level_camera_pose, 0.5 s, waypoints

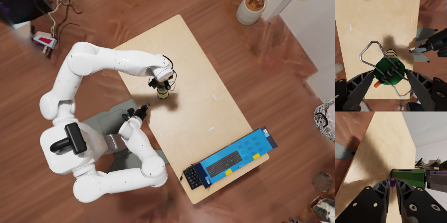R -122 1312 223, 33 62 71, 41 -77 48, 12. L -30 1125 318, 1 100 0, -86 1 -51, 70. Camera 1407, 0 99 14, 100 0 0
R470828306533562571541423548012 L492781330501600500414501449070

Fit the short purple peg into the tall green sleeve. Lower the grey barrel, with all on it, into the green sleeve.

R470828306533562571541423548000 L492784329500600500414500449056
